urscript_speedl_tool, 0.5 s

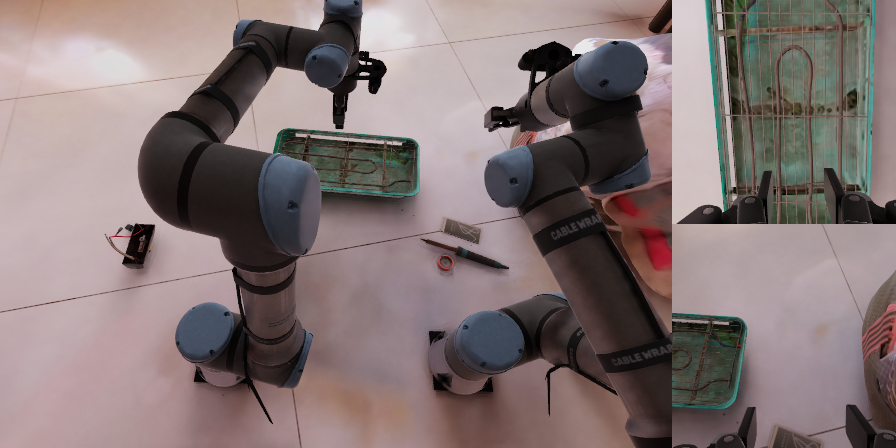R 363 605 578, 0 86 50, 100 1 -1, 64. L 20 753 738, 0 100 0, -10 0 -100, 38. Camera 985, 1 87 49, 100 -1 0

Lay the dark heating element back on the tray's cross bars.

speedl(in_tool([0.000, 0.000, 0.000, 0.00, 0.00, 0.00]), a=5) # right
rq_move(70) # right
speedl(in_tool([0.000, 0.000, 0.000, 0.00, 0.00, 0.00]), a=5) # left
rq_move(144) # left
